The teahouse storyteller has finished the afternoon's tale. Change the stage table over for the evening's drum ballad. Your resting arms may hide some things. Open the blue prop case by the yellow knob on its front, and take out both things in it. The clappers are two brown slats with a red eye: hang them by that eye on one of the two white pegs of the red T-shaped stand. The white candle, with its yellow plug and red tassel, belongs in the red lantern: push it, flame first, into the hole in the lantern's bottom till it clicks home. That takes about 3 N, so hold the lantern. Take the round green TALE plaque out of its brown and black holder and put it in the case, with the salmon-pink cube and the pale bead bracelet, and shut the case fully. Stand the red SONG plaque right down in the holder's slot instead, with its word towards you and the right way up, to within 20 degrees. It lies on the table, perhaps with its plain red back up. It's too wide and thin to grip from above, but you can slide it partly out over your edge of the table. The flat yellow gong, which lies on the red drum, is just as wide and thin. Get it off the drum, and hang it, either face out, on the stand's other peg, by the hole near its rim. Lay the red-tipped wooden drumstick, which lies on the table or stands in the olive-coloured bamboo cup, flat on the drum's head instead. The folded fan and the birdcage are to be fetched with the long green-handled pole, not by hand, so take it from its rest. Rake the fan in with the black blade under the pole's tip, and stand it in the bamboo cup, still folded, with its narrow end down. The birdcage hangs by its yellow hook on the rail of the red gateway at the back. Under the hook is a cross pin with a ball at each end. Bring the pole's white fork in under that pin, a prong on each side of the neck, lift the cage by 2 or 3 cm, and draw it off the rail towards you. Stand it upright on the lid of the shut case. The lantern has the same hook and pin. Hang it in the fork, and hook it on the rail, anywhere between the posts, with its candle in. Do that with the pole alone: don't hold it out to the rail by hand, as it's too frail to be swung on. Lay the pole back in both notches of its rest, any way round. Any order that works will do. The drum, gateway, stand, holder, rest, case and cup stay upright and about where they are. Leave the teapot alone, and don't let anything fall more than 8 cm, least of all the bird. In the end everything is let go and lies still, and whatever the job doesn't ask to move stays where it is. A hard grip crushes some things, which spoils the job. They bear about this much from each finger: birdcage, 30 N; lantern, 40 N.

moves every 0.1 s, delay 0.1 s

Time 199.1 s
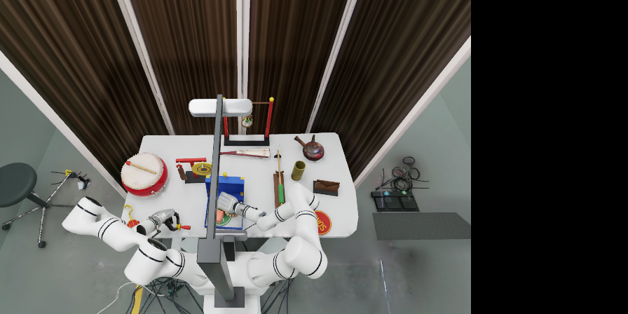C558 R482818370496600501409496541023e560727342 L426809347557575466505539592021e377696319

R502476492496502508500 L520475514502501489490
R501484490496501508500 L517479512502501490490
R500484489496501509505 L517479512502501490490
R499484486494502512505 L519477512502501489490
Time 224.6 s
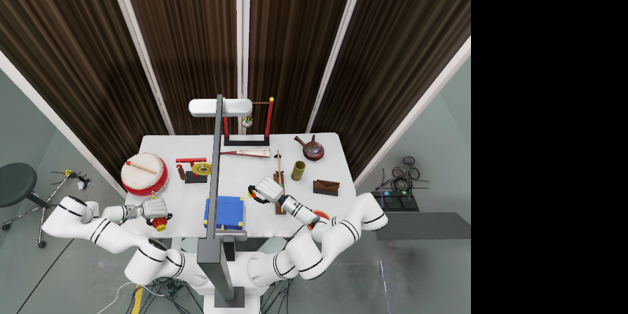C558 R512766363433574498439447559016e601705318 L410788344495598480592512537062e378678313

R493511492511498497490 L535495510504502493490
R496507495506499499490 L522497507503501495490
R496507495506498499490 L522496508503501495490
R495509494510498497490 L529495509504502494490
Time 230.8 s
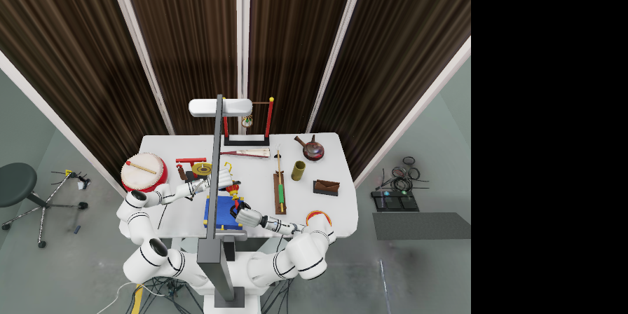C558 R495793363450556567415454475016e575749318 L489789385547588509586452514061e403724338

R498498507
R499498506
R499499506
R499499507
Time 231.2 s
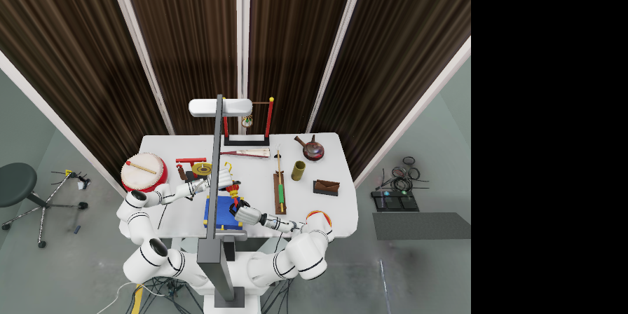C558 R494793365450556566415454475016e574749319 L489789385547588509586452514061e403724338

R499500508
R499500508
R499499509
R500499509
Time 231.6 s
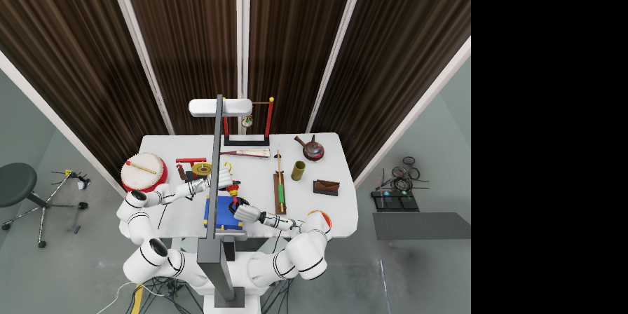C558 R493792367450556566415453475016e573749320 L489789385547588509586452514061e403724338

R500500505
R501500504 L501500498
R501500503 L501500497
R501500503 L501500497
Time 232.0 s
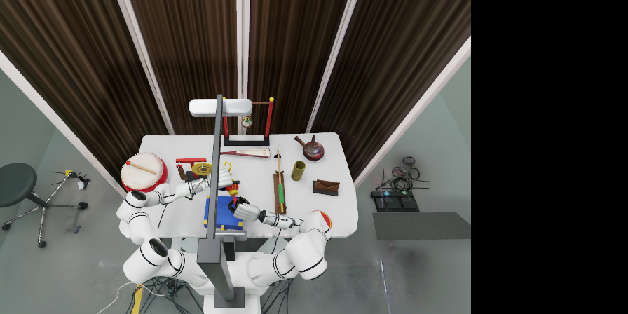C558 R493793368450556566415454474016e572748320 L489789386547588509587452514061e403724338

R501500503 L501500498
R501500503 L501500498
R501500503 L501500498
R501500503 L501500498
R501500506501501497490 L501500498
R501500508502502494490 L501500498
R502500507502502491490 L502500497
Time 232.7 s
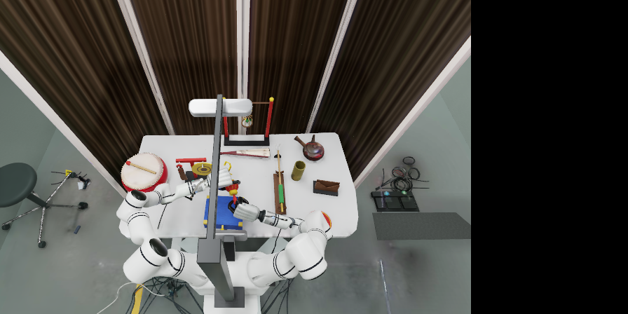C558 R492793368452557567413457474016e574746321 L488789386547588510587452515061e403724338

R502500506502502490490 L502500496
R503500505502502491490 L502500496
R503500505502503491490 L503500495
R503500505501502494490 L503500495
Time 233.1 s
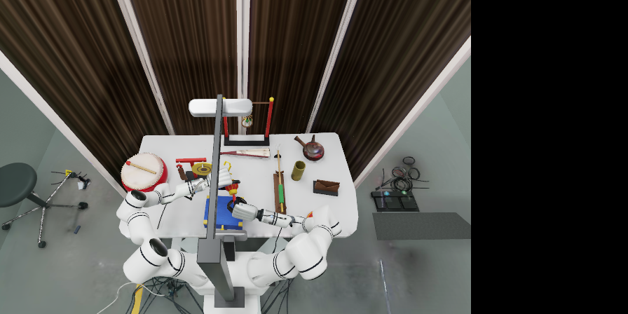C558 R492793368461560570408470475016e580740324 L488789386547588510587452515061e403724338

R503500505 L502500495
R503500505 L502500496
R503500505 L502500496
R503500505 L502500495
R503500505 L502500495
R503500505 L502500496
R503500505 L502500496
R503500505500502500535 L502500496
R503500505500502500535 L502500496
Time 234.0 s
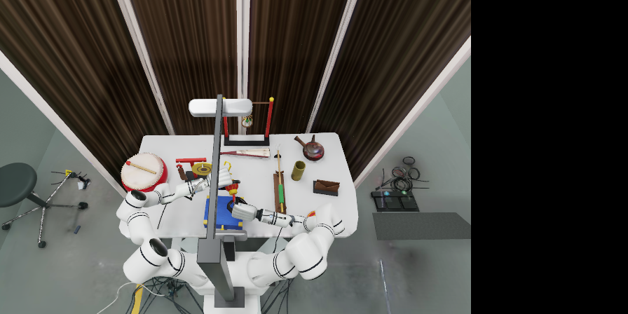C558 R492793369462561570408471475020e581738324 L488789386547588510587452515061e403724338

R502500504500501500519 L502500496
R500501498500499500505 L498501503
R499500497 L498501503
R499500497 L499500502
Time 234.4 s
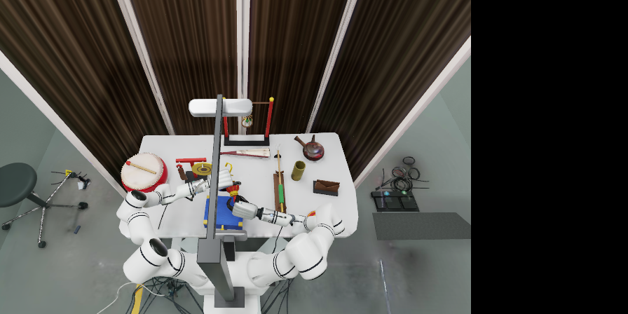C558 R493792370463561570407471476037e582738324 L489789385548588509586452514061e403724338

R499501498
R507491488
R513480477
R522477495497501496509
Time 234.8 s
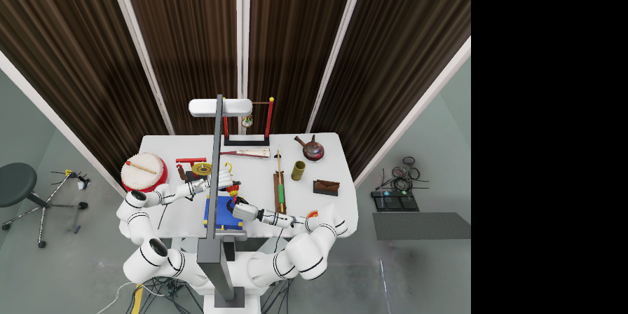C558 R495788365462560570408471475037e585733324 L489789385547588509587452514061e403724338

R527480517494502493509
R531489526495504492506
R531498522495504493500
R529503519495503493500
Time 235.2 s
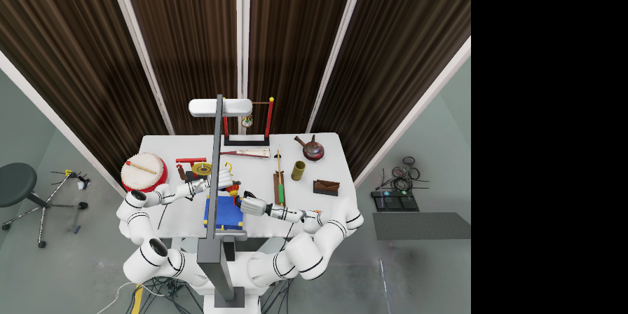C558 R507784372471570565404478481042e593721325 L489789385547588509587452514061e403724338

R531505514495503493500
R534507510495504494500
R535507509495504494500
R535505508495505494500
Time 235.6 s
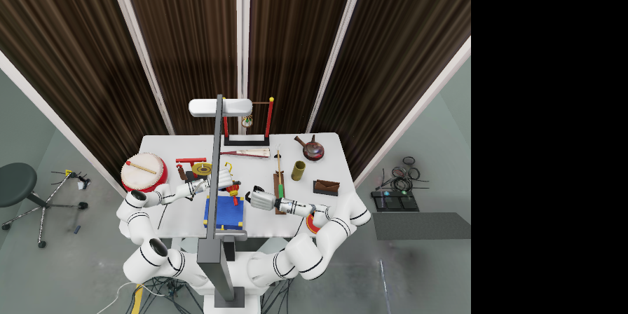C558 R520787376481577560402485488043e595713325 L489789385547588509586452514061e403724338

R536504508496505494500
R535505507495505495500
R534509506495504495500
R533514505496504495500
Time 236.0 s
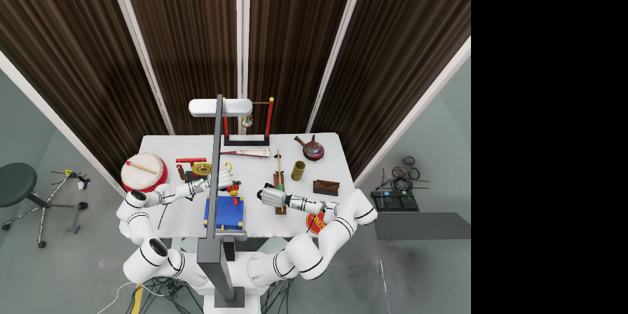C558 R534789379491583555400492495043e597708324 L489789385547588509586452514061e403724338

R531516504497504495500
R526520503496504496500
R520522502497503497500
R516520501498503498500
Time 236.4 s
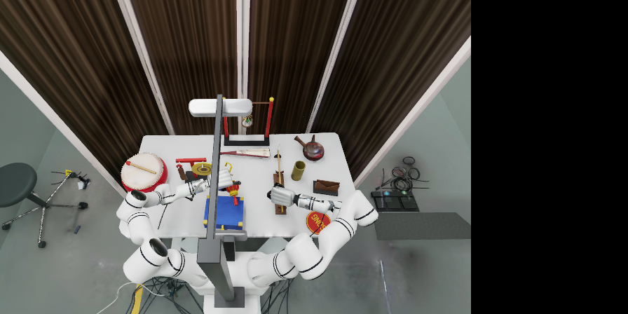C558 R546797381499586552400499501043e597710323 L489789385547588509586452514061e403724338

R512517500498502499500
R507510500
R503508501
R502509503499501500500
